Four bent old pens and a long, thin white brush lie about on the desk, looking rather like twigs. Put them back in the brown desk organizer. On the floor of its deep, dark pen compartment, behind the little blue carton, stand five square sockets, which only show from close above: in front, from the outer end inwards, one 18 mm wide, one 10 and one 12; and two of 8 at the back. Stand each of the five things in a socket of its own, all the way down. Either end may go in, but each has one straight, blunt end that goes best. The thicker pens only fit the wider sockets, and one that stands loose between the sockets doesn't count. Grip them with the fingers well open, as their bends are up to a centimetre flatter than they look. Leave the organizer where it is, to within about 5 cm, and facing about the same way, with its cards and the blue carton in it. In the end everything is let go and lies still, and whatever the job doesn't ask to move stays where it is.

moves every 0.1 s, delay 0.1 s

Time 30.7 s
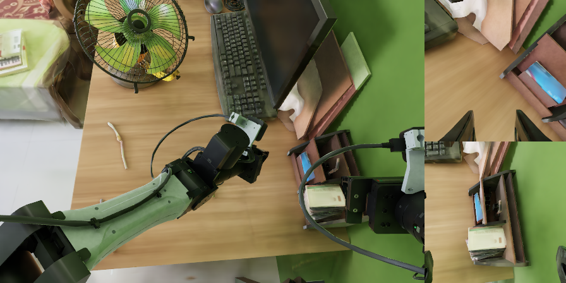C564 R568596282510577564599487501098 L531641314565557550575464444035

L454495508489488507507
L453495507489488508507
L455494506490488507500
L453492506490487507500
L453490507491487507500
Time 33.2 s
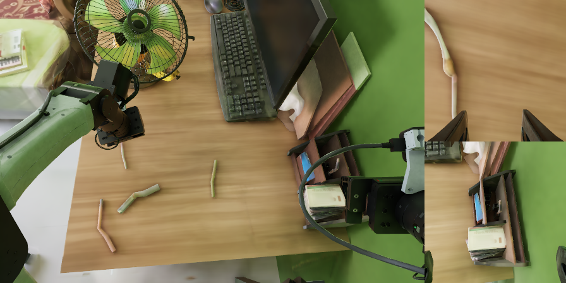C564 R568596282510577564599487501098 L450652328499597525594493533043

L474500501493493505500
L479498502495494504500
L482498503496495503500
L484498502496495503500
L485498502496495502500
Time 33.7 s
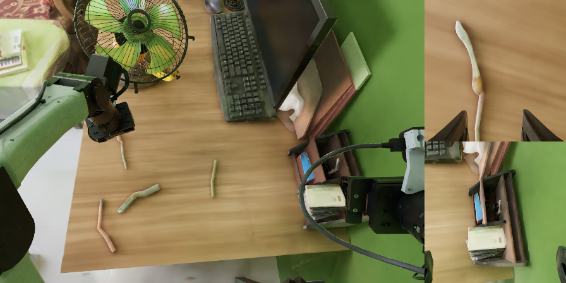C564 R568596282510577564599487501098 L441655331493598519591499541043

L486497501496496502500
L486497501497496502500
L487497500497496502500
L488496499497497502500
L490496498497497502500
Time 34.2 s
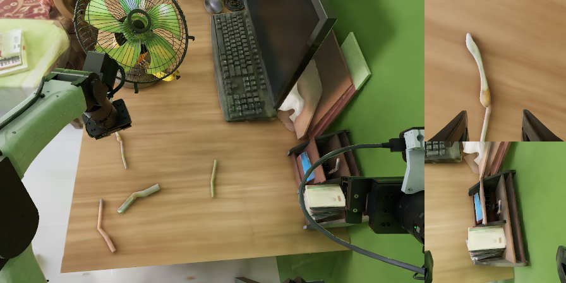C564 R568596282510577564599487501098 L438656333492598517590500544043

L492495497497498502500
L493495496498498502500
L493495496498498502500
L493495496498498502500
L494495497
